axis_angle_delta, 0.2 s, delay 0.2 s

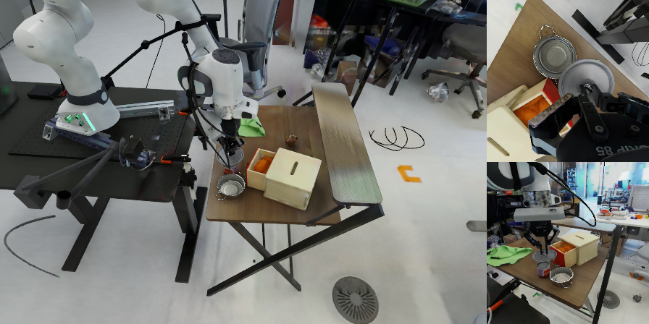R 511 -95 127, 0 0 -100, -70 71 0, 17. Camera 644 -761 822, -9 66 -74, 99 13 0

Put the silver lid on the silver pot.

position: 0.3 -4.9 -1.9; rotation: -0.45 0.07 0.89 0.8; gripper: 0.0
